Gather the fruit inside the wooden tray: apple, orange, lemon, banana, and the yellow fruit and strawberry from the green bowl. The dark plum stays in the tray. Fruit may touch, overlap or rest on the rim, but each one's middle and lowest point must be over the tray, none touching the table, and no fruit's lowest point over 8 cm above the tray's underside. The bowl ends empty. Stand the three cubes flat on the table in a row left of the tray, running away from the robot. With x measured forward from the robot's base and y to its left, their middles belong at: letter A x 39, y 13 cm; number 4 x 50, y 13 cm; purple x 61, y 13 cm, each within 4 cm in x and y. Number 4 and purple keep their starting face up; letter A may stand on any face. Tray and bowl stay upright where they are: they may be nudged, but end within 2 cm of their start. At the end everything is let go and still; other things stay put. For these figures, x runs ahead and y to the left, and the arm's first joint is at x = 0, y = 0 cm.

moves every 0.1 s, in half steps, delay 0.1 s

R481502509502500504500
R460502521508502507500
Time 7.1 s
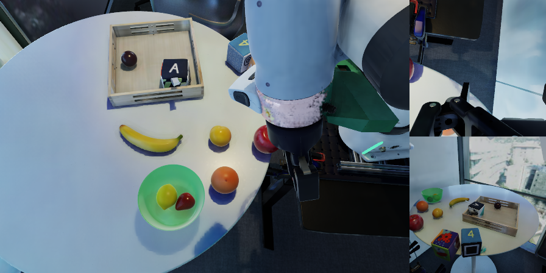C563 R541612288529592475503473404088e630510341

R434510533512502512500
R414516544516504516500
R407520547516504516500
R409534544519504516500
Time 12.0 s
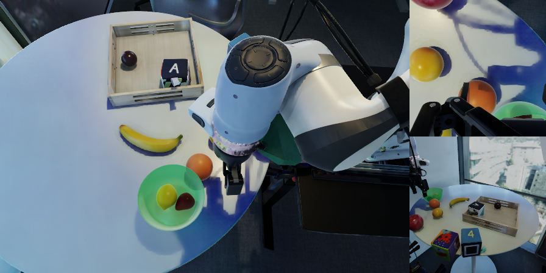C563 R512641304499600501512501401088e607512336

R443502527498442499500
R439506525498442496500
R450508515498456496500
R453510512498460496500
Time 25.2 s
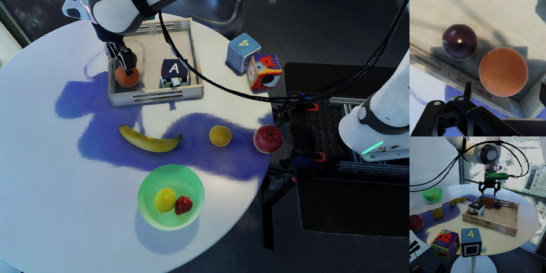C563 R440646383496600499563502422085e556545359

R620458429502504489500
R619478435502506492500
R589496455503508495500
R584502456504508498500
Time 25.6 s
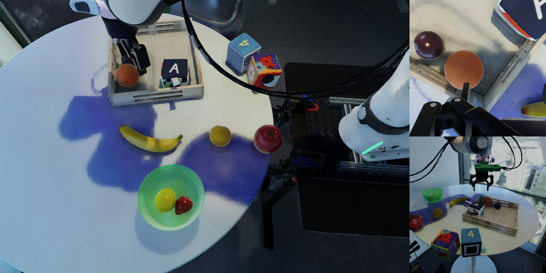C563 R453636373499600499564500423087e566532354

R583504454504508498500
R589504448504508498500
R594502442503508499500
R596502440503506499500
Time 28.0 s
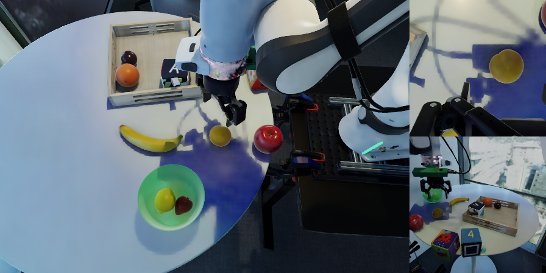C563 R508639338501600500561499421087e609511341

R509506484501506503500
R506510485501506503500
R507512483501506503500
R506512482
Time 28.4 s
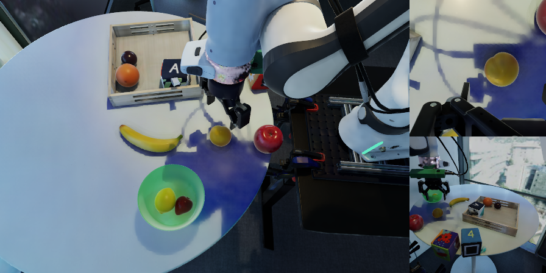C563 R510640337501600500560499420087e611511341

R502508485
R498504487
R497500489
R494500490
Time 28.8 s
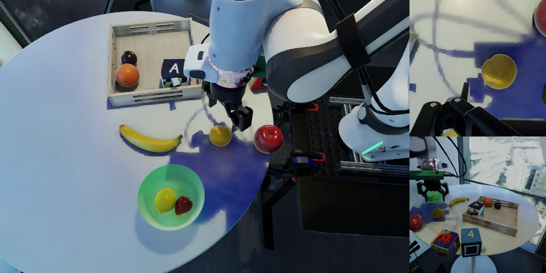C563 R511641336501600500560499420087e611511341

R494498490
R494498490
R494498490
R495500488
R495500488
R496500491
R497500494
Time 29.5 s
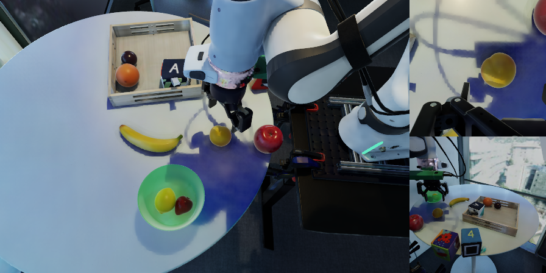C563 R511641336500600500560500420087e611511341

R498500496
R498500496
hold
hold
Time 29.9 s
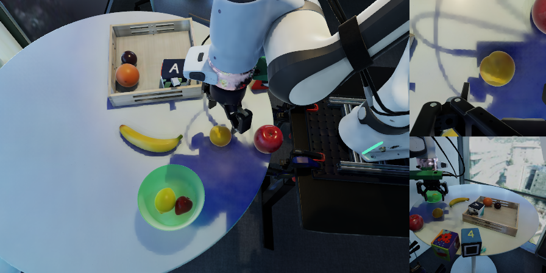C563 R511641335500600500559500419087e611511341

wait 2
R497520501
R497538501
R496562500
R493580500
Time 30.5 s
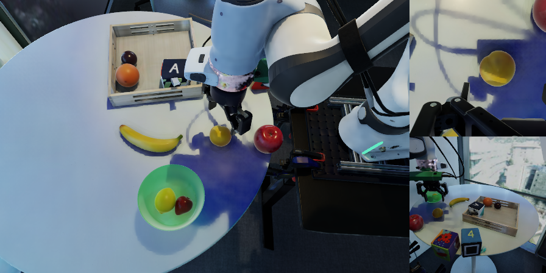C563 R511643334499600500558500419087e610511341

R493586500
R492584502
R494574503
R492566505
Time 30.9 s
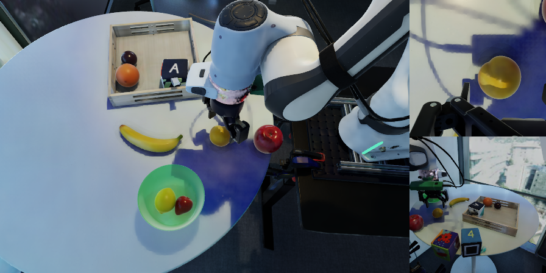C563 R511654334499600499558500418087e602512341

R492556505
R492550505
R494540506
R494532506
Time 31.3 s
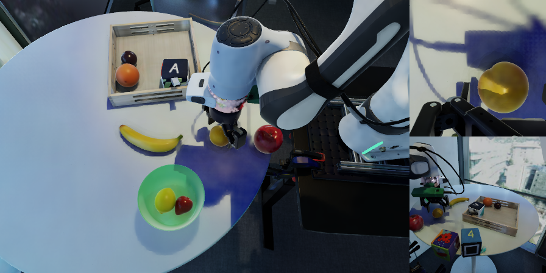C563 R511661334499600499558499418087e595514341

R494522506
R492516505
R492512505504496498460
R492512505504496498460
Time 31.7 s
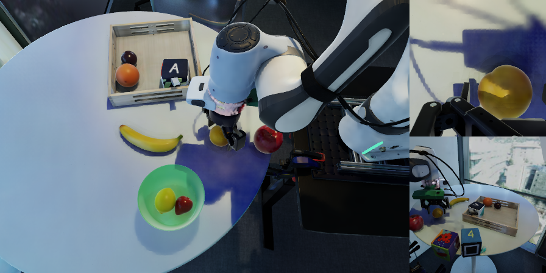C563 R511663334499600499558499418086e593515342

R492510505504496498460
R492510505504498498463
R492510505504498498473
R494512506504498498480
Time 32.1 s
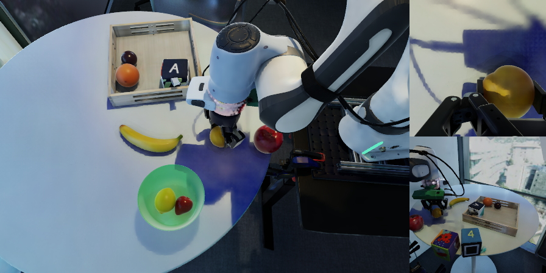C563 R511663334499600499558499418058e593515342

R494486506504496498480
R496460507504496498480
R487418518504500498490
R478378529504504498490
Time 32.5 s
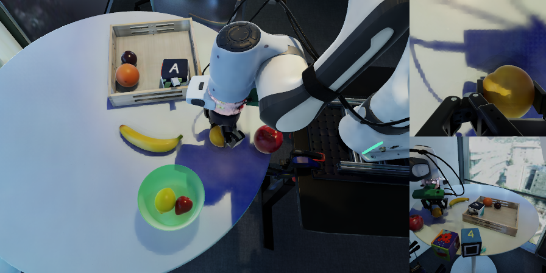C563 R510661334499600499557500418058e595514342

R459362555502510497490
R442362575502516497490
R456406562500512496490
R473450542501508494490
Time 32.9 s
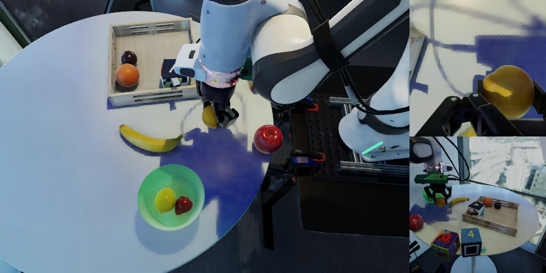C563 R504643340497600500553501415058e604512342

R491486520501502491490
R499502509501498491490
R499504506501498491490
R499502506501498494490
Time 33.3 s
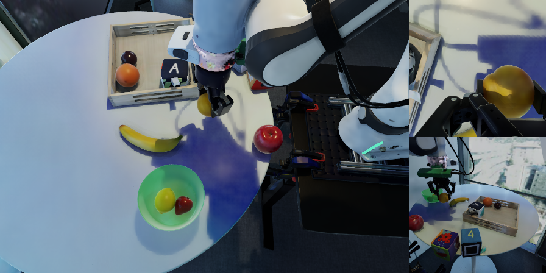C563 R502639344497600500551501414058e606511343

R499502506501498494490
R499502506501498494490
R499502506501498494490
R499502506501498494490
R496502507501498494490
R494502506
R494502506
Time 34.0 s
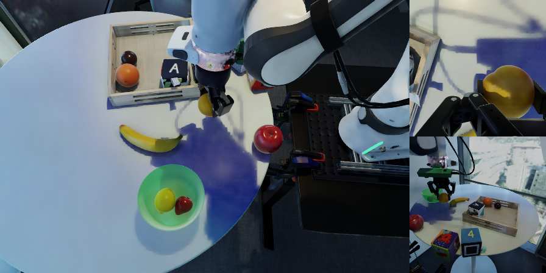C563 R503639344499600500550500414058e606511343

R495502504
R497502505
R497500505
R498500503
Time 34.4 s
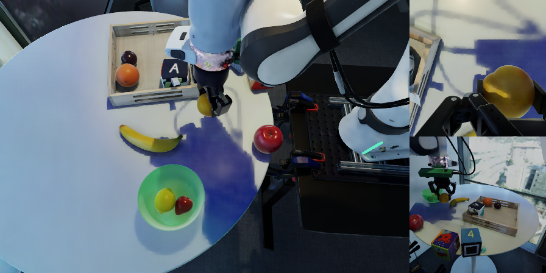C563 R502639344500600500550500414058e605512343

R498500503
hold
R498500503
R498500503
R500500504
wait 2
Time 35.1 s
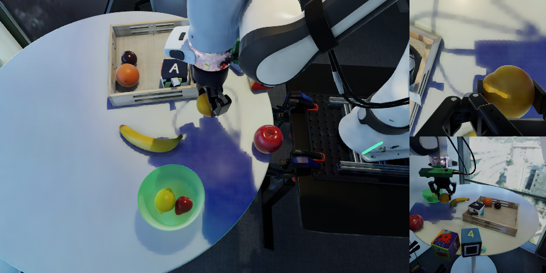C563 R502639344500600500551500414058e604512343

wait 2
R493478508500502500490
R489458515500506500490
R471454534500508500490
R457456554499512502490
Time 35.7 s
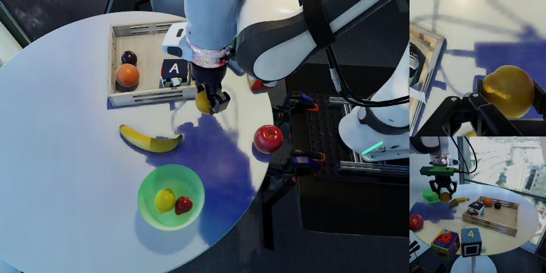C563 R501637345501600500550500414058e604512343

R447464566499514502490
R457480554500510500490
R451492555501510498490
R445500558501510498490
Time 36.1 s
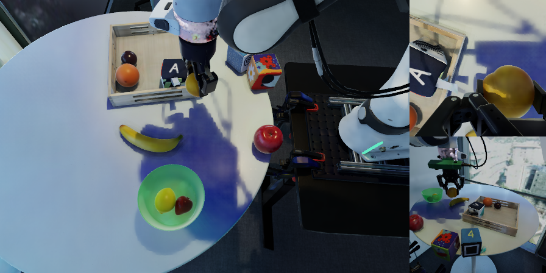C563 R494631354500600500545500411058e602512345

R437500567500512500490
R446500556498510499490
R444502560499510497490
R441502561499510497490
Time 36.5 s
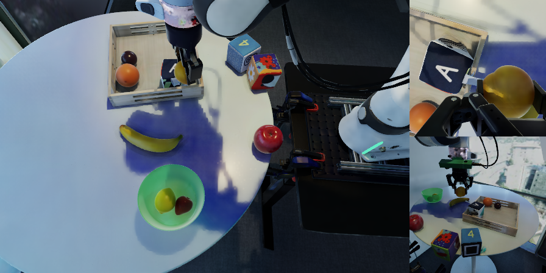C563 R487630363500600500540500408058e596514347

R433502567500512500490
R444502555500510500490
R440506558500510500490
R439506560498510499490
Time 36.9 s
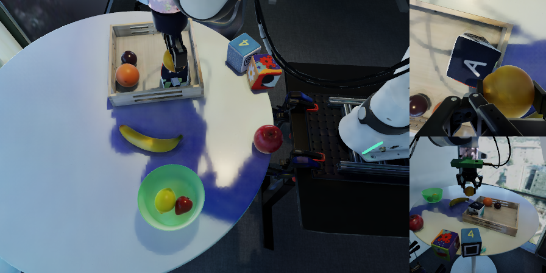C563 R479630373500600501535501406058e588517350

R433506567498512499490
R443508554498510499490
R438516554498510499490
R436524553497510501490
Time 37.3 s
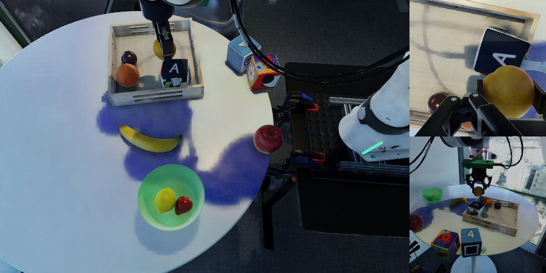C563 R471630384500600501530501405058e580522353

R431530559497512501490
R440528546497510501490
R443542541496512500490
R444554537495512501490
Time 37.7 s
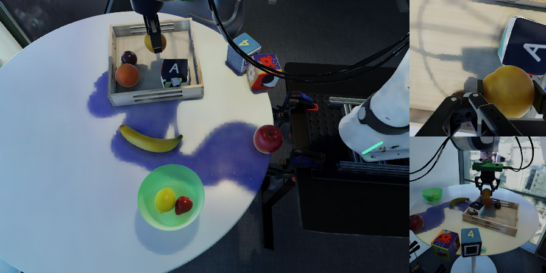C563 R465634392501600502526502404058e573527357

R444562537495514501490
R450576531495516501490
R454586524496518502490
R461574512498516503490
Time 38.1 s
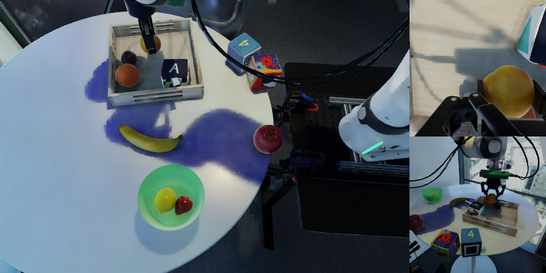C563 R460642399502600501522501402058e565534360

R465576505499514506490
R469576498499514506490
R474570496499512506490
R477566496499510506490
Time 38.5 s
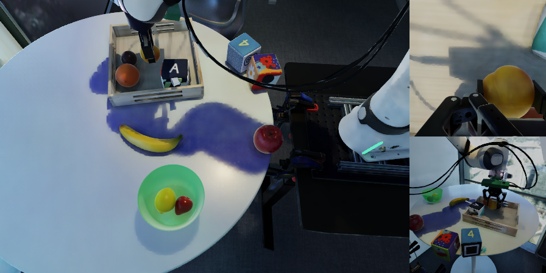C563 R458654400503600501519500402058e560541362

R478552494498508508490
R480542495498508508490
R481526493499508509514
R482514494500508507514
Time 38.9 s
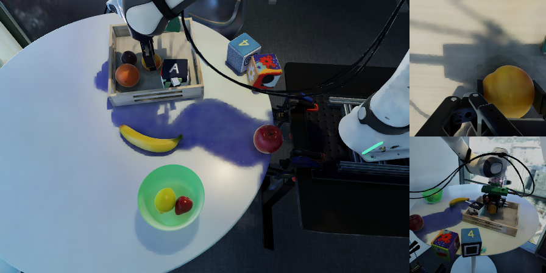C563 R457662401503600500518500402058e557544363

R483514493499506506514
R485512494499506506508
R483486493499506506500
R483460493499506506500
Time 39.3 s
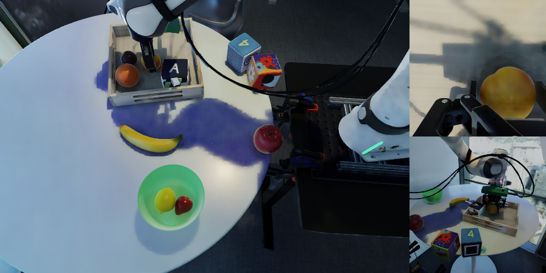C563 R457662401503600500518500402072e557544363

R494418487499506506500
R508384479498506503500
R541370457498506503516
R569368438499506502516
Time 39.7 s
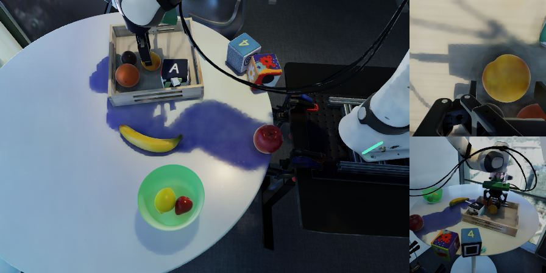C563 R455653401501600501518501402073e560541362

R591404424499506502514
R605438416
R611464417
R590482437
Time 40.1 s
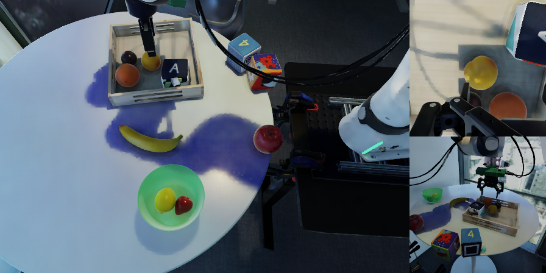C563 R463638393501600500518499402088e570530358

R587490442
R585496443502504504500
R590498437504504505500
R574498449504504505500
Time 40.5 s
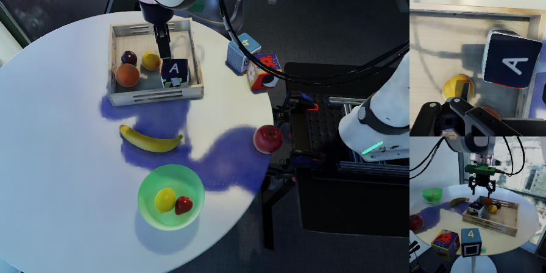C563 R474636385503600498518498402088e578523354

R576496445503504506500
R580496443503504506500
R589498436503504506500
R572498445503506506500
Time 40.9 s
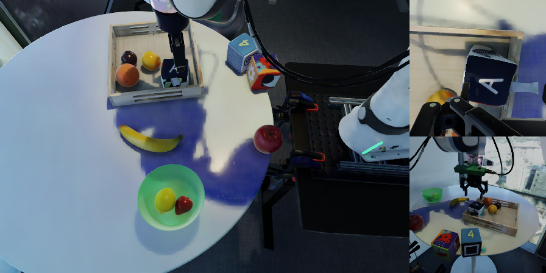C563 R483636378504600499519498402088e586518351

R576496442502506508500
R578496442502504508500
R587498435502504508500
R571496447505504508500
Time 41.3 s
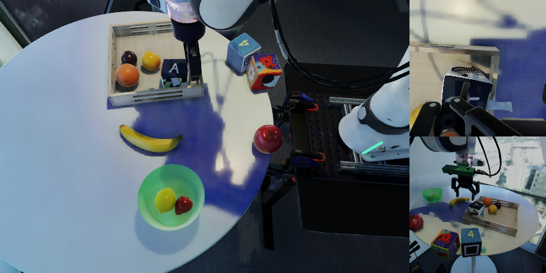C563 R492636371504600499519498402088e594515349

R572496445504504509500
R576496442502506508500
R584498436502506508500
R570498448502506508500
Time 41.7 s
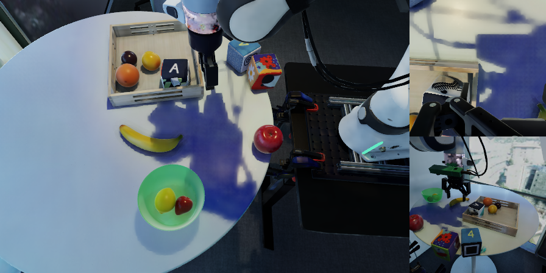C563 R502636363504600499520498402088e603512346

R571498447502504508500
R575498444502504508500
R583500438502504508500
R567500449501504510500
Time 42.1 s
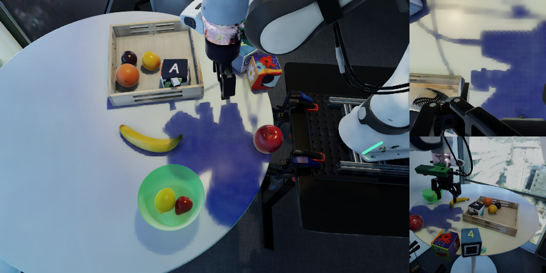C563 R511636356505600500520499402088e612511344

R571500447501506510500
R575502444501506510500
R581504436501506510500
R566502446498506511500
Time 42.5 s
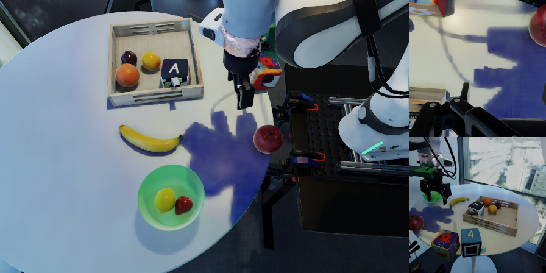C563 R521636349505600501521500402088e621510342

R569504446498506511500
R570506444497506510500
R570508439497506510500
R560508445496506511500
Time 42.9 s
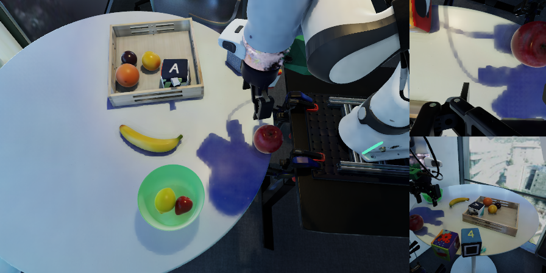C563 R530637343505600502522501402088e631511341

R553508450494506510500
R547510456494508510500
R540510459494508510500
R534512462494508510500
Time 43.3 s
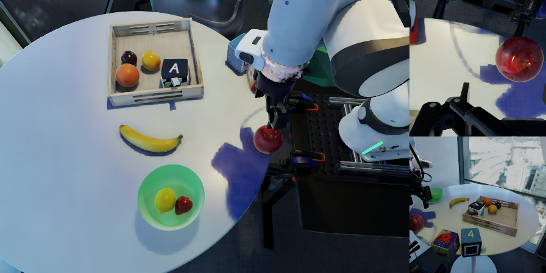C563 R537638338504600503522502402088e638512341

R530510464492508509500
R523508469493508508500
R519510472493508508500
R516514472493508508500
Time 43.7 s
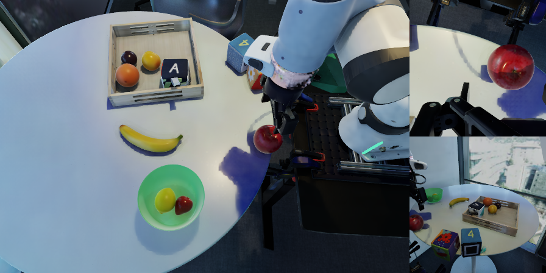C563 R541639335504600503522502402088e642513341

R516518472493506508500
R516518472493506508500
R512514475495506509500
R509510477495508509500
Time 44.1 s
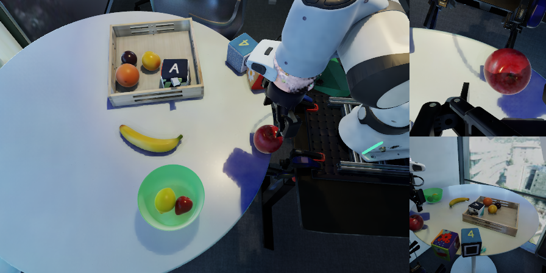C563 R542640334504600503522502403088e642513341

R507506481492508509500
R506504482492508509500
R506504482493508508500
R506504482493508508500
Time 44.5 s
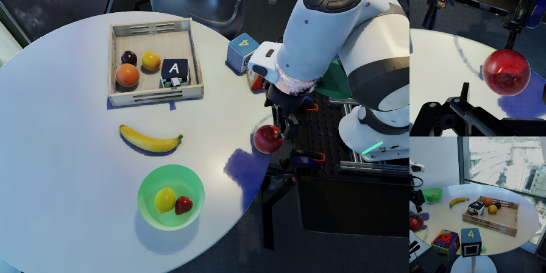C563 R543641334504600503522502402088e642513341

R506504482493508508500
R506504482493508508500
R506504482493508508500
R506504482493508508500
R506504485494506506500
R503502490497504505500
R502500497
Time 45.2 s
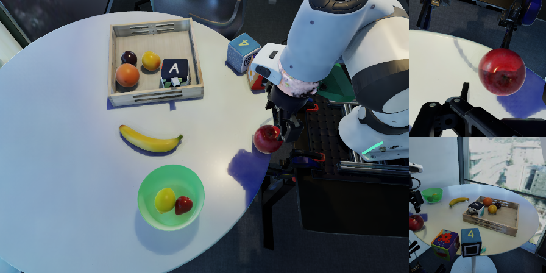C563 R543641332501600501519501402088e644513341

hold
hold
hold
hold
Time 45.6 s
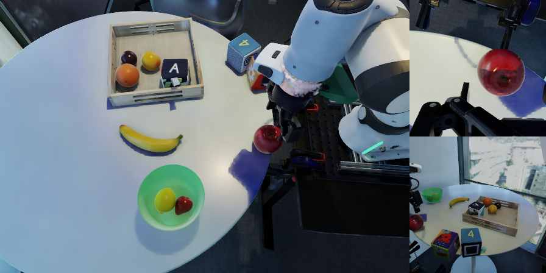C563 R543641332500600501519501402088e645514341

hold
R496512495
R492524493
R492538493
R490550494
R490566494
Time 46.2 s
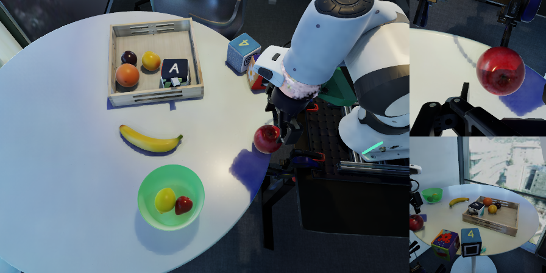C563 R543644331498600500519501402088e643513342

R489578496
R491582495
R496580495
R496570495
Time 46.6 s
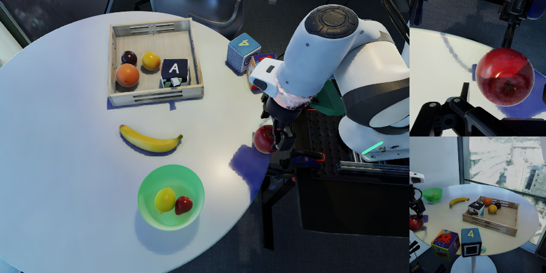C563 R542653331498600500518500402088e632511341

R496562495
R496550495
R496540495
R495528497
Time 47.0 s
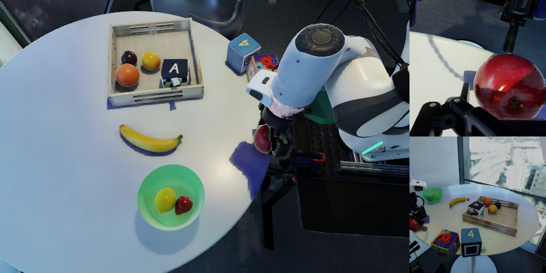C563 R542660331499600500518500402088e621510340

R495518497
R494512499501498498466
R494508499501498498466
R494508499501498498468
